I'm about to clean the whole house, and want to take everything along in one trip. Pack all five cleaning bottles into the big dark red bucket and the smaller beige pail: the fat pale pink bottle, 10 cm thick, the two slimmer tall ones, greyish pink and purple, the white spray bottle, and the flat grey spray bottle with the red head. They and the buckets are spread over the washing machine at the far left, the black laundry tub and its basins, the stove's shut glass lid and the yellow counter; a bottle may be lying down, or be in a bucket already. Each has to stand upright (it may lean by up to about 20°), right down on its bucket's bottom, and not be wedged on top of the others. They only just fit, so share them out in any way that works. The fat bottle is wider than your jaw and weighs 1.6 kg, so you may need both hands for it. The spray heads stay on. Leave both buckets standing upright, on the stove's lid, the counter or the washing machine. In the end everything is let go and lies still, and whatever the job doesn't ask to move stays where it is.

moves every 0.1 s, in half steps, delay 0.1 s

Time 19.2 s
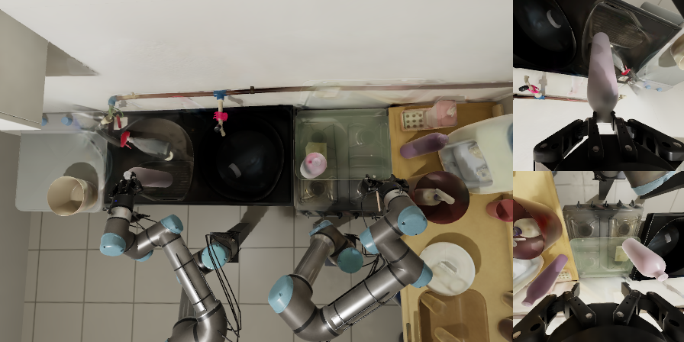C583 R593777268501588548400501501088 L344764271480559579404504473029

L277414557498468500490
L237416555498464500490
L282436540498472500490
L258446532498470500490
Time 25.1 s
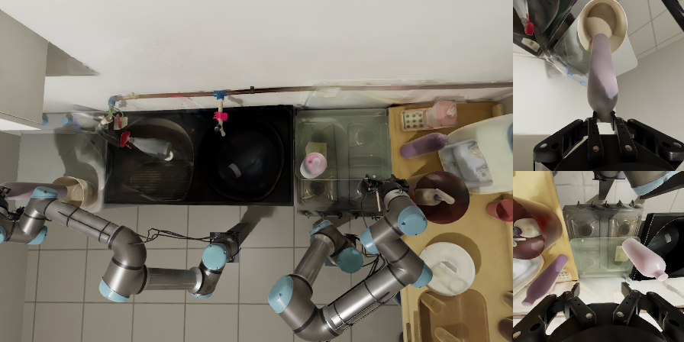C583 R593777268501588548400501501088 L204766254438560550438501422029

L504502502
L504502502
L502502500
L502502500
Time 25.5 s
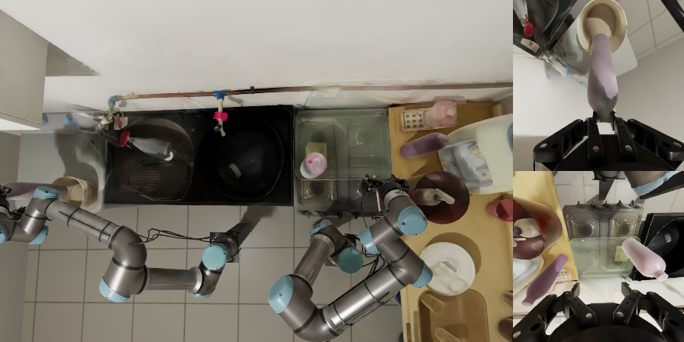C583 R593777268501588548400501501088 L204767254438560550438501422029

L502502500
L502504500
L502504500
L502504500
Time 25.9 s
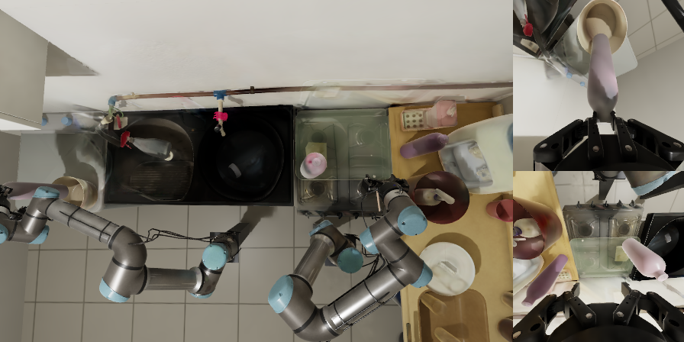C583 R593777268501588548400501501088 L204768254438560550438501422029

L502504500
hold
L502502500
L502502500
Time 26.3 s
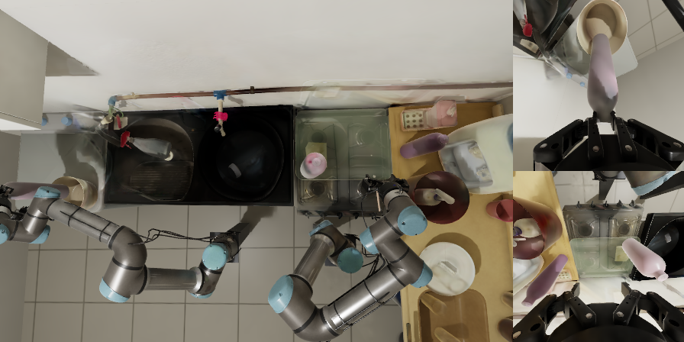C583 R593777268501588548400501501088 L204769254438560550438501422029

L502502500
L502504500
L502504500
L504504500
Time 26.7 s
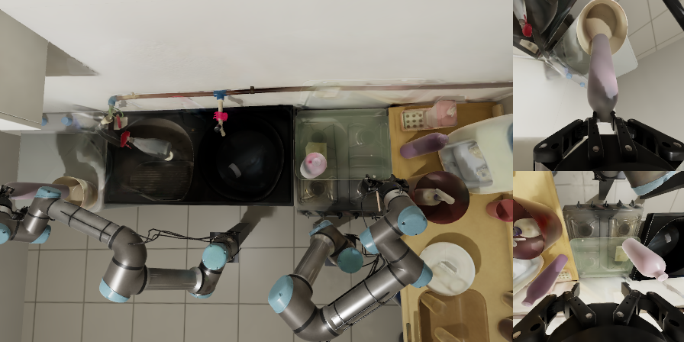C583 R593777268501588548400501501088 L204770254438560550438501422029

L504504500
L504502500
L502502500
L502502500
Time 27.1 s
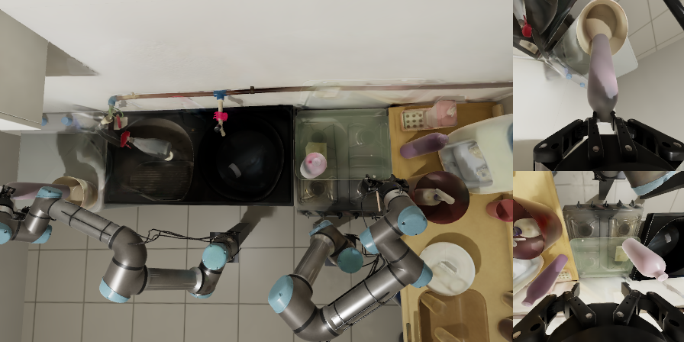C583 R593777268501588548400501501088 L204771254438560550438501422029

L502502500
L502504500
L502504500
L502504500
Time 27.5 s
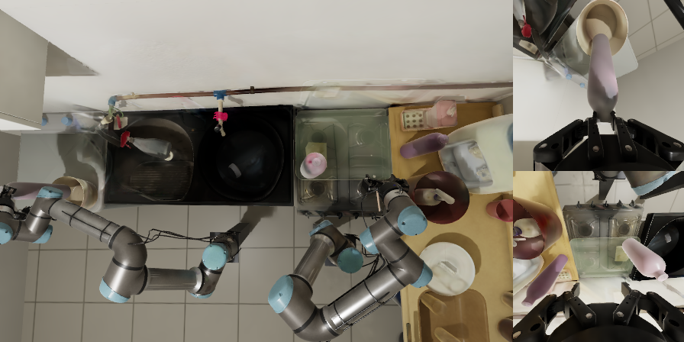C583 R593777268501588548400501501087 L204772254438560550438500422029

L502504500
hold
L502502500
L502502500
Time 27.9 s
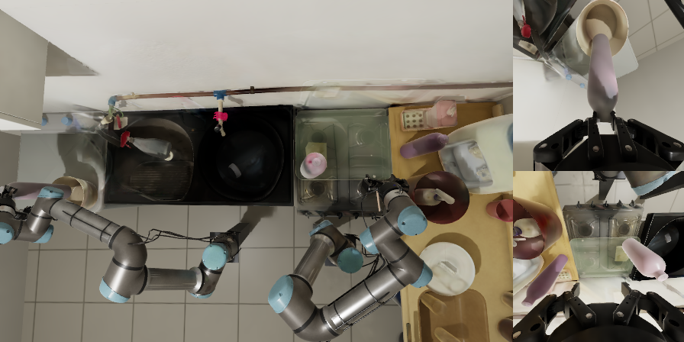C583 R593777268501588548400501501088 L204773254438560550438500422029

L502504500
L502504500
L502504500
L502504500
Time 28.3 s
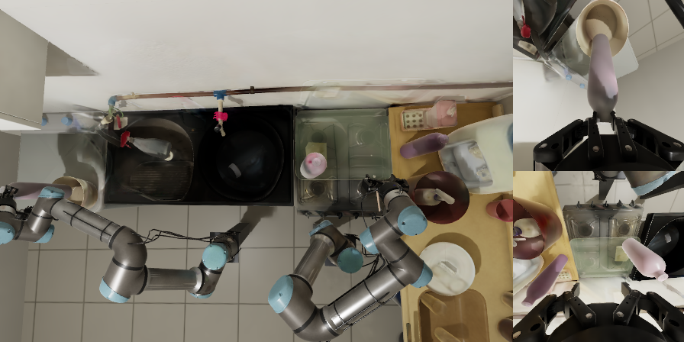C583 R593777268501588548400501501088 L204774254438560550438500422029

hold
L502502500
L502502500
L502502500
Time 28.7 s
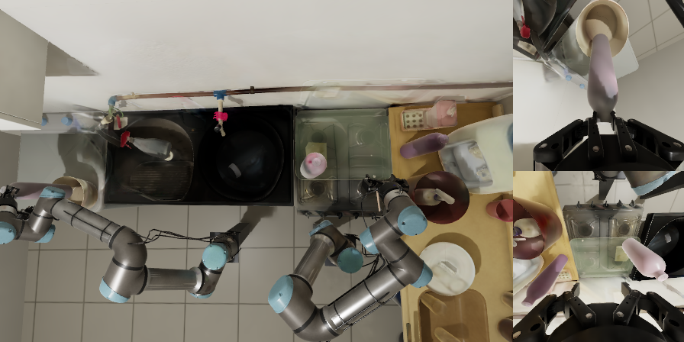C583 R593777268501588548400501501088 L204775254438560550438500422029

L502504500
L502504500
L502504500
L502504500
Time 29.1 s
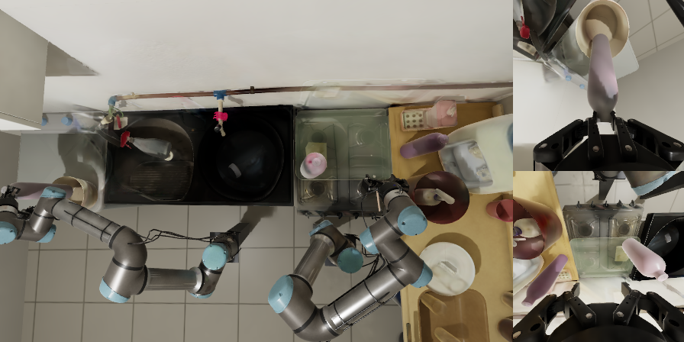C583 R593777268501588548400501501088 L204776254438560550438500422029

L502502500
L502502500
L502502500
L502502500
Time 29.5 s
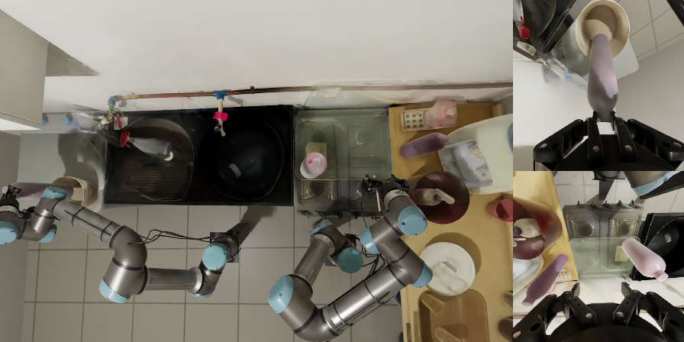C583 R593777268501588548400501501088 L205777254438560550438500422029

L502504500
L502504500
L502504500
L502504500
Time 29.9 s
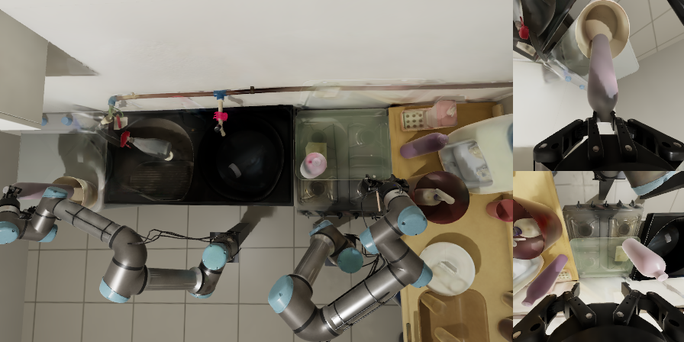C583 R593777268501588548400501501088 L205778254438560550438500422029

L502504500
L502504500
L502504500
L502504500
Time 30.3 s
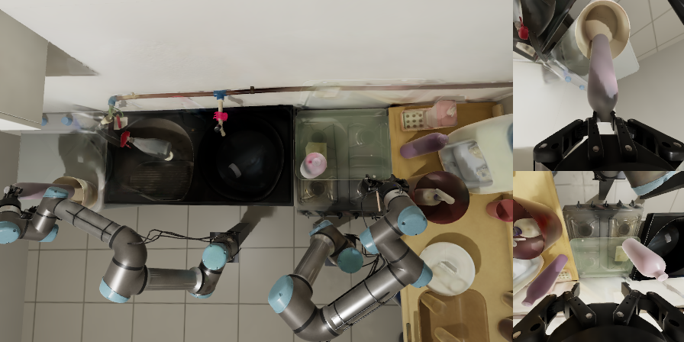C583 R593777268501588548400501501088 L205779254438560550438500422029

L502504500
L502504500
L502504500
L502504500
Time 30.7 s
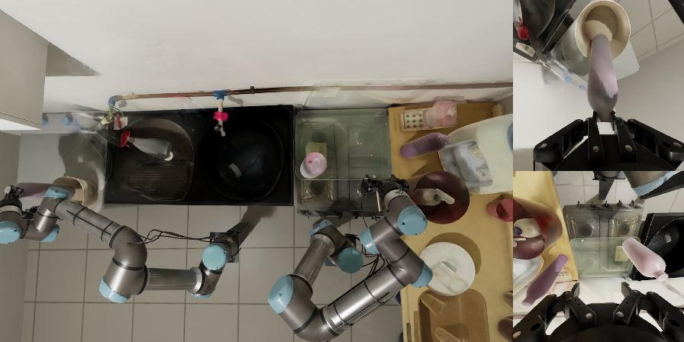C583 R593777268501588548400501501088 L205780254438560550438500422029

L502504500
L502504500
L502504500
L502504500
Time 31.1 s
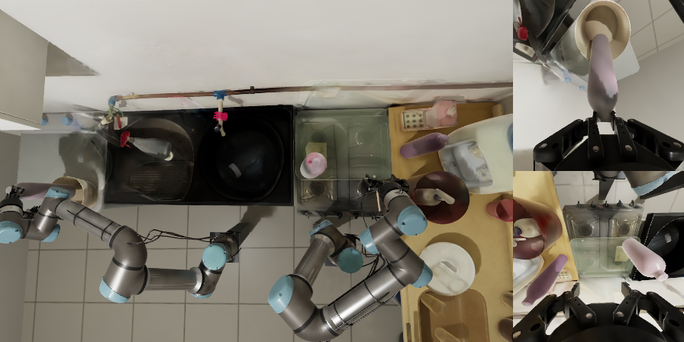C583 R593777268501588548400501501088 L205781254438560550438500422029

L502504502
L502504502
L502504502
L502504500
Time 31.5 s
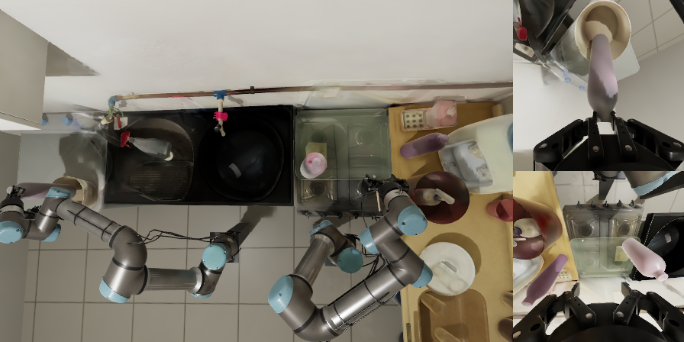C583 R593777268501588548400501501088 L205782254438560550438500422029

L502506500
L502506500
L502506500
L500506500
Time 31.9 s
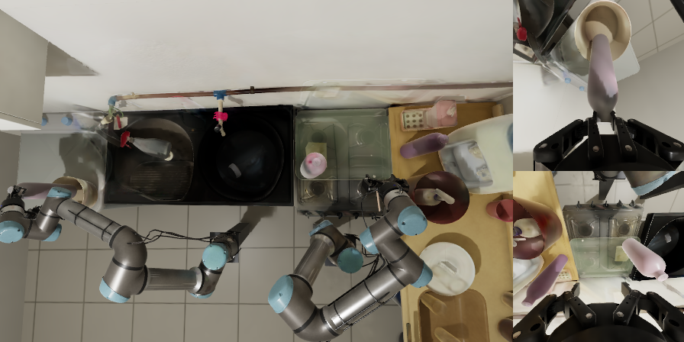C583 R593777268501588548400501501088 L205783254438560550438500422029

L500504500
L500506500
L500506500
L500508500
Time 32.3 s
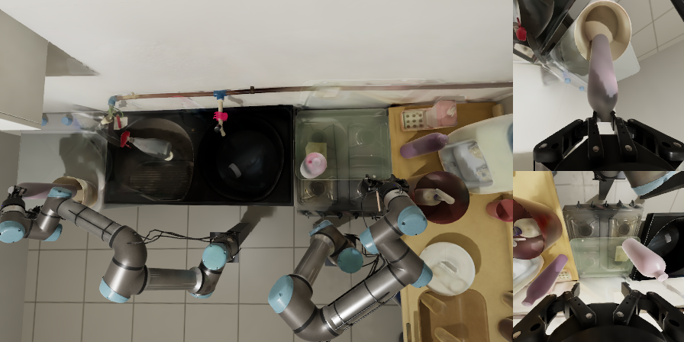C583 R593777268501588548400501501088 L205783254438560550438500422029

L500510500
L500510500
L500510500
L500512500
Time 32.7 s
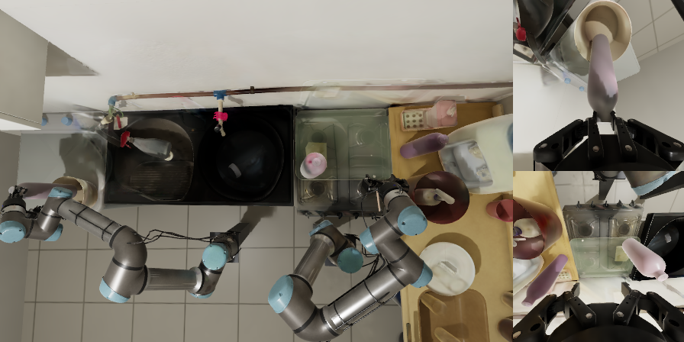C583 R593777268501588548400501501088 L205784254438560550438500422029

L500512500
L500512500
L500512500
L500512500
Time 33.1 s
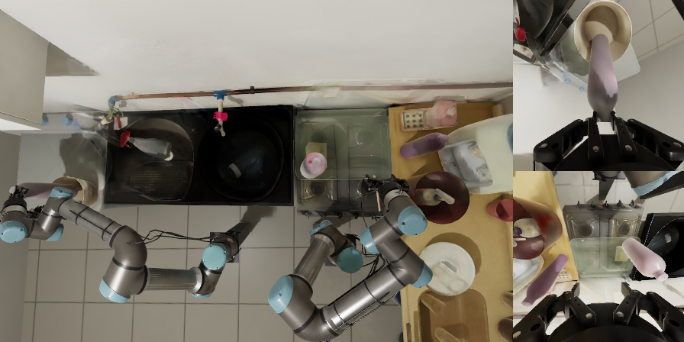C583 R593777268501588548400501501088 L205785254438560550438500422029

L500512500
L500512500
L500512500
L500512500
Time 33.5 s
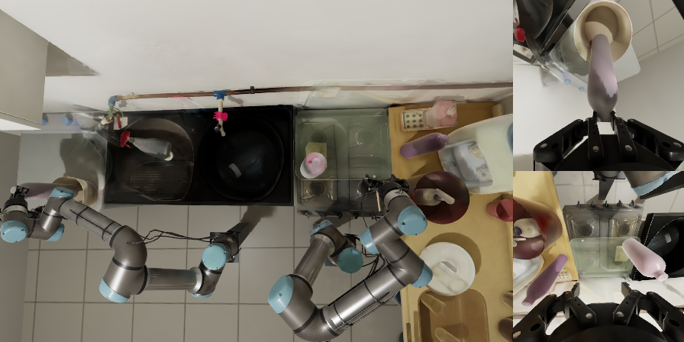C583 R593777268501588548400501501088 L205786254438560550438500422029

L500512500
L500512500
L500512500
L500512500
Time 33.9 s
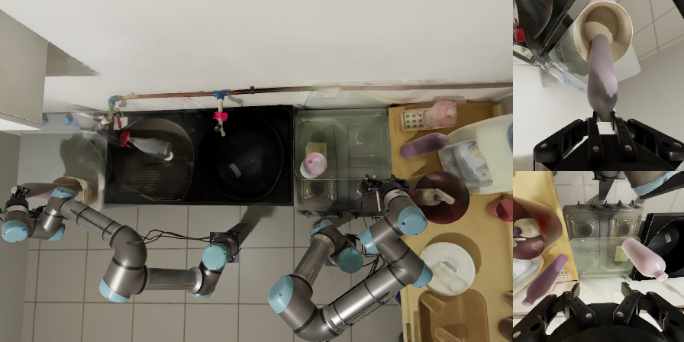C583 R593777268501588548400501501088 L205787254438560550438500422029

L500512500
L500510500
L500510500
L500510500
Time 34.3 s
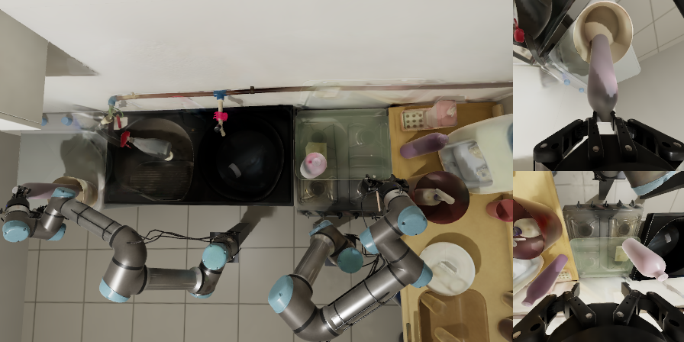C583 R593777268501588548400501501088 L205788254438560550438500422029

L500510500
L500512500
L500512500
L500512500
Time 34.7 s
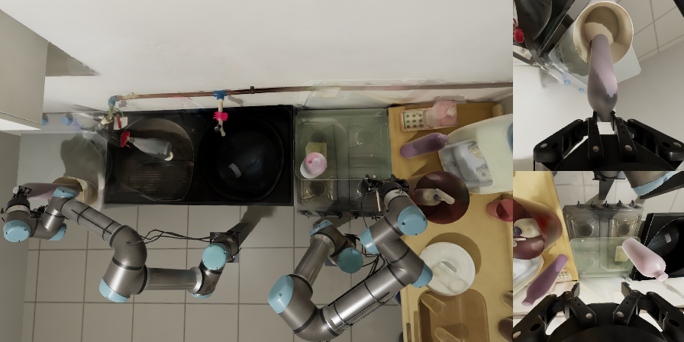C583 R593777268501588548400501501088 L205789254438560550438500422029

L500512500
L500512500
L500512500
L500512500
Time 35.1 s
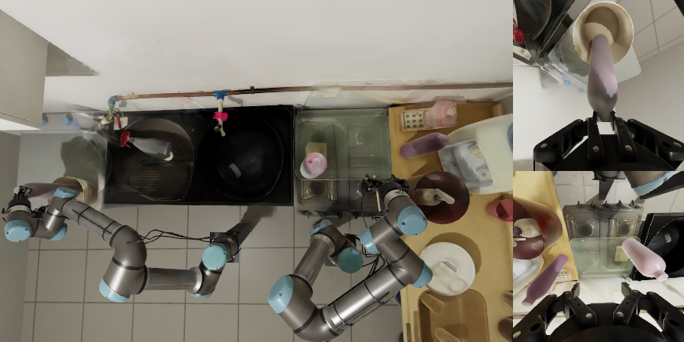C583 R593777268501588548400501501088 L205790254438560550438500422029

L500512500
L500512500
L500512500
L500512500
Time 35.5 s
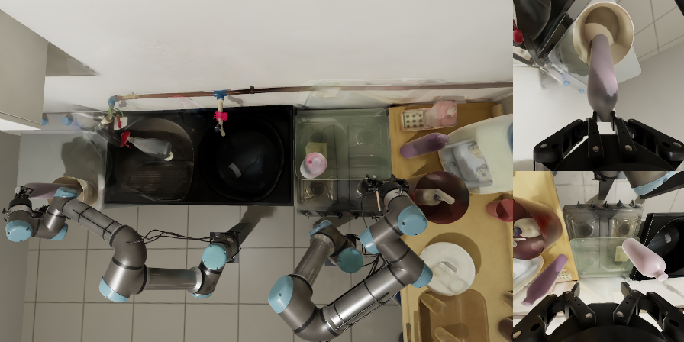C583 R593777268501588548400501501088 L205791254438560550438500422029

L500512500
L500512500
L500512500
L500512500
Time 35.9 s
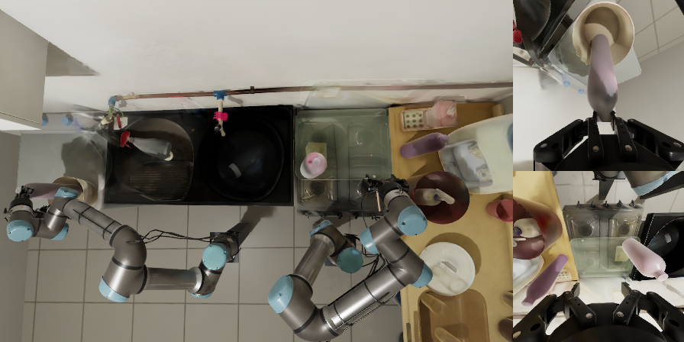C583 R593777268501588548400501501088 L205792254438560550438500422029

L500512500
L500512500
L500512500
L500512500
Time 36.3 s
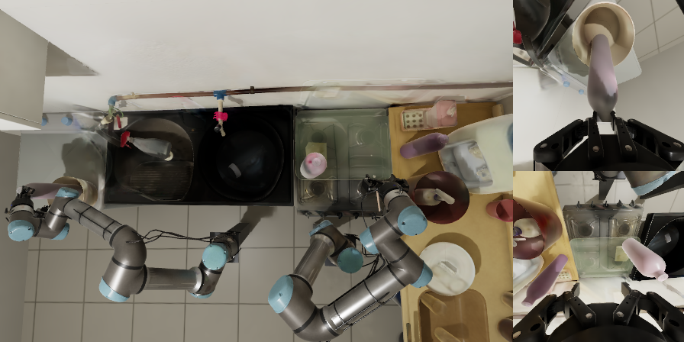C583 R593777268501588548400501501088 L205793254438560550438500422029

L500512500
L500510500
L500510500
L500512500
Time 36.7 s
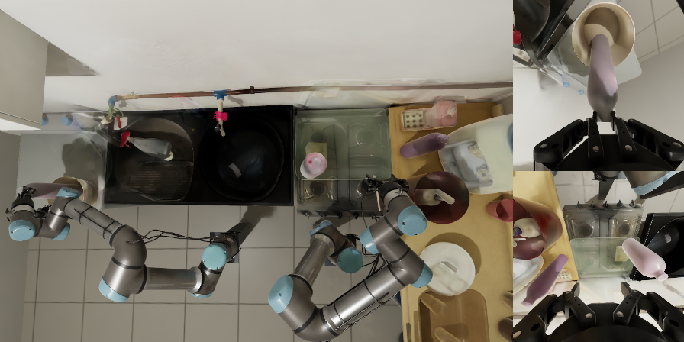C583 R593777268501588548400501501088 L205794254438560550438500422029

L500512500
L500512500
L500512500
L500512500
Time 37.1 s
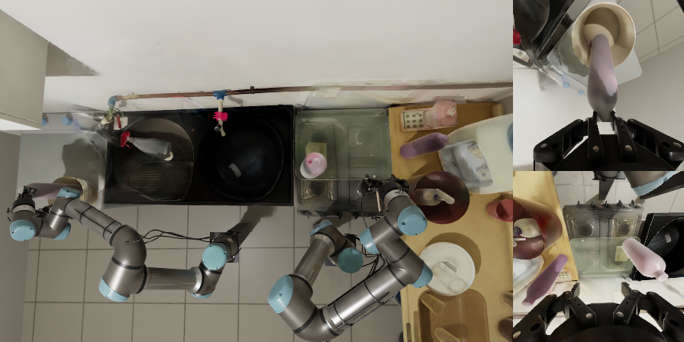C583 R593777268501588548400501501088 L205795254438560550438500422029

L500512500
L500512500
L500512500
L500512500
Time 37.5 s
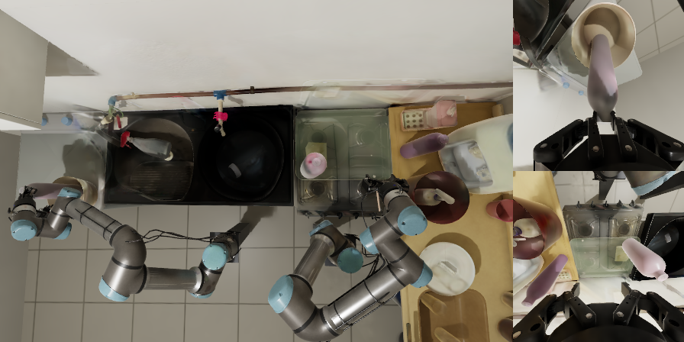C583 R593777268501588548400501501088 L205796254438560550438500422029

L500512500
L500512500
L500512500
L500512500
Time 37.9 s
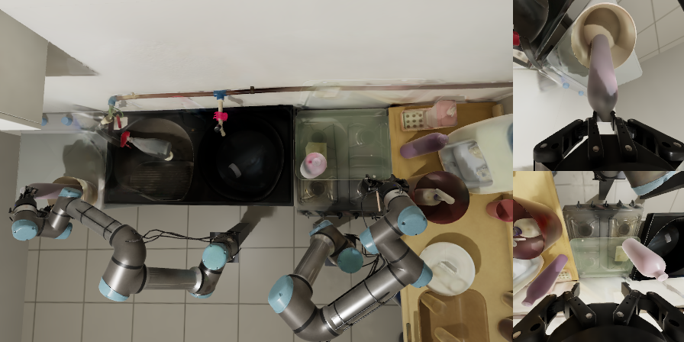C583 R593777268501588548400501501088 L205797254438560550438500422029

L500512500
L500512500
L500512500
L500510500
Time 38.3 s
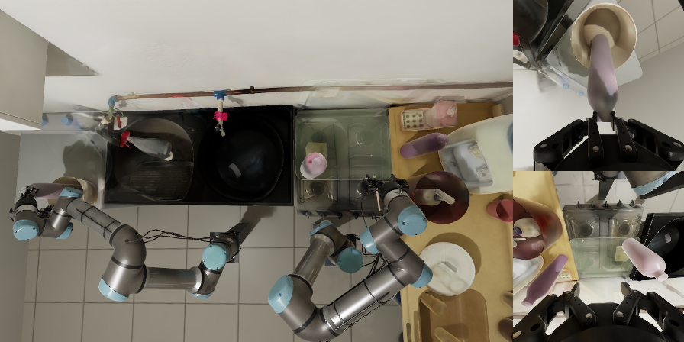C583 R593777268501588548400501501088 L205798254438560550438500422029

L500510500
L500510500
L500510500
L500510500
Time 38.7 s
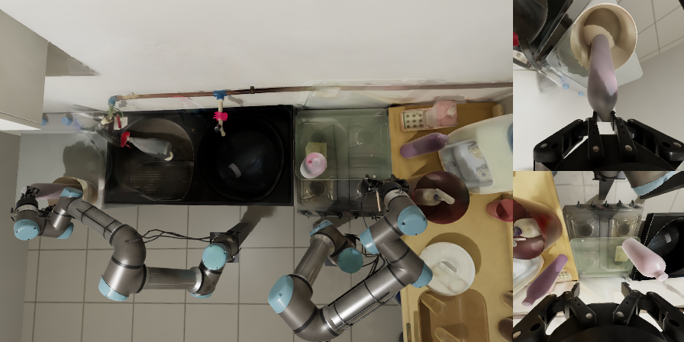C583 R593777268501588548400501501088 L205799254438560550438500422029

L500512500
L500512500
L500512500
L500512500
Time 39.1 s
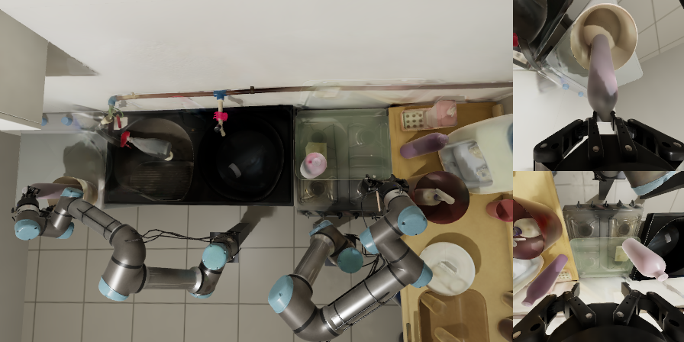C583 R593777268501588548400501501088 L205800254438560550438500422029

L500512500
L500512500
L500512500
L500512500
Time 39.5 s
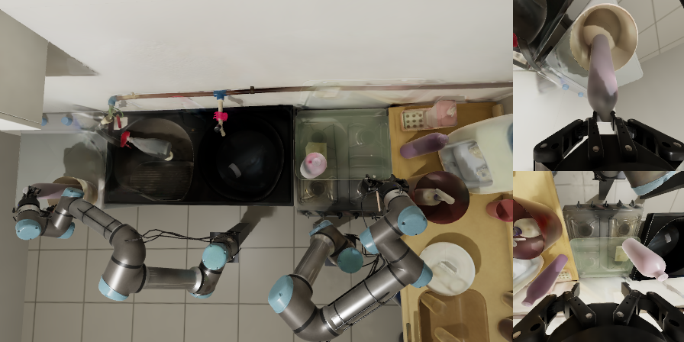C583 R593777268501588548400501501088 L205801254438560550438500422029

L500512500
L500512500
L500510500
L500510500
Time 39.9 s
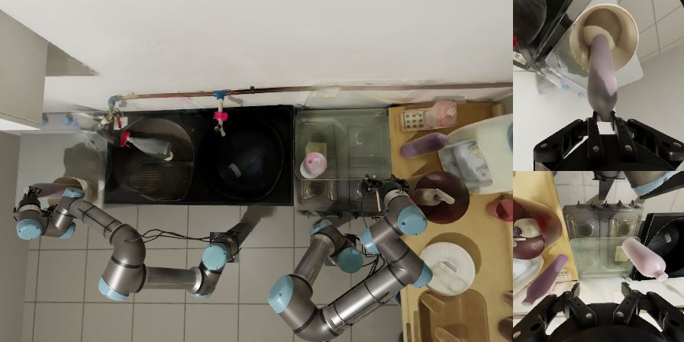C583 R593777268501588548400501501088 L205802254438560550438500422029

L500510500
L500510500
L502510500
L502510500
